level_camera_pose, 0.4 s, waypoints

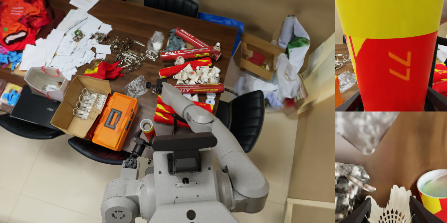R -66 1539 678, -15 85 51, 14 -49 86, 47. L -121 1326 294, 43 4 90, 90 0 -43, 67. Camera 1575, -1 95 30, 100 1 0
R483885420485585551514451586047 L470832324543504590590500457067

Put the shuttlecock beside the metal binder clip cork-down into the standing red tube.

R484869421482584551512450586046 L470832324543504590590500457060
